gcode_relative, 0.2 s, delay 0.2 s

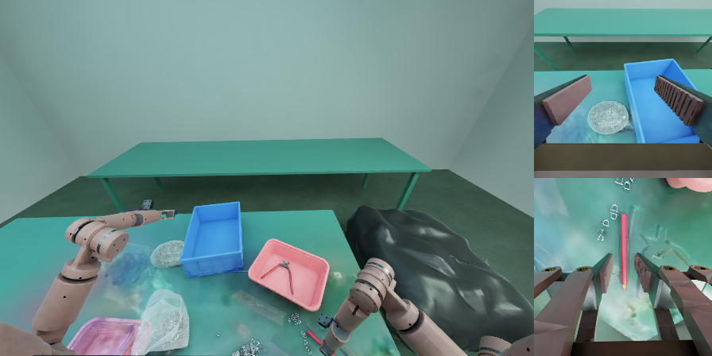R 261 -172 50, 6 6 -100, 74 -67 0, 30. L 603 426 287, 82 0 -58, 0 -100 0, 81. Base. Camera 51 0 786, 85 2 -53, 1 -100 -2

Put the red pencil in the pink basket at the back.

T1 G91 G1 X0.0 Y-1.1 Z-14.3 A0.1 B0.0 C-0.4 S31.3
